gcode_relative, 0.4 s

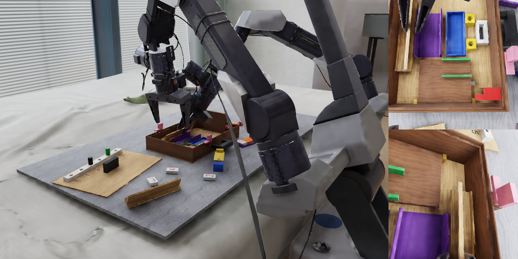R 413 33 56, 40 38 -83, 90 -3 43, 12. L 347 167 129, -2 -21 -98, -100 1 2, 94. Camera -256 941 436, 54 -78 -32, -82 -57 0

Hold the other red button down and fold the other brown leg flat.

T1 G91 G1 X-20.5 Y-30.7 Z24.8 A-2.4 B3.5 C-4.2 S53.0
T2 G91 G1 X0.0 Y0.0 Z0.0 A0.0 B0.0 C0.0 S94.6
